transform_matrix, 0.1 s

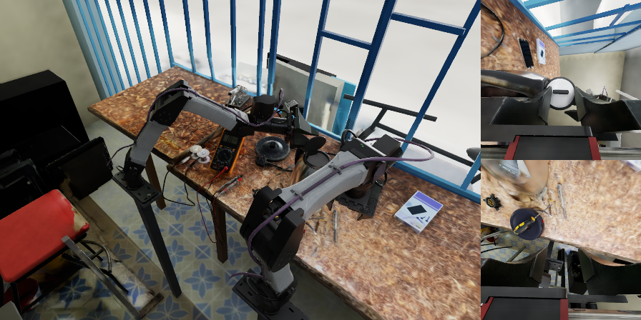R 259 -357 210, 38 11 -92, 26 -97 0, 68. L 444 -139 226, 61 -79 -9, -7 -17 98, 49. Camera -278 -458 853, 54 48 -70, 67 -75 0
right matrix: 0.886 0.262 0.382 0.259 0.238 -0.965 0.108 -0.357 0.397 -0.004 -0.918 0.210; gripper: 0.068
left matrix: 0.792 -0.069 0.606 0.444 0.590 -0.167 -0.790 -0.139 0.156 0.984 -0.092 0.226; gripper: 0.049

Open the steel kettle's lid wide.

right matrix: 0.887 0.261 0.382 0.259 0.238 -0.965 0.107 -0.357 0.396 -0.004 -0.918 0.210; gripper: 0.069
left matrix: 0.773 -0.086 0.628 0.439 0.618 -0.122 -0.777 -0.126 0.143 0.989 -0.041 0.251; gripper: 0.050
